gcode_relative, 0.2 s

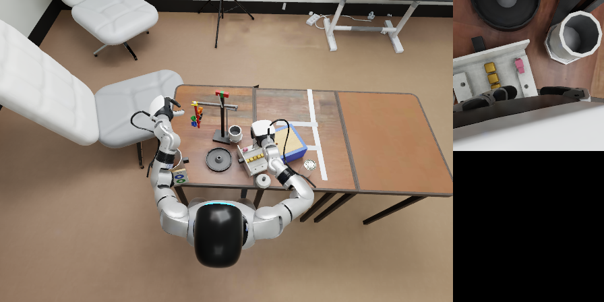R 425 -127 94, 8 30 -95, 98 15 13, 29, tips -20 113 170, -21 154 174, -20 111 95, -39 113 88, -57 125 83. L 495 195 227, 47 -61 -64, 81 58 5, 20, tips 5 119 168, 5 150 171, 13 112 98, 34 115 95, 53 125 92. Camera -173 -20 1067, 49 1 -87, 4 -100 0

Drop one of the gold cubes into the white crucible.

T1 G91 G1 X-19.3 Y-6.2 Z-10.2 A-4.7 B-0.5 C5.2 S28.0
T2 G91 G1 X0.0 Y0.0 Z0.0 A0.0 B0.0 C0.0 S25.5
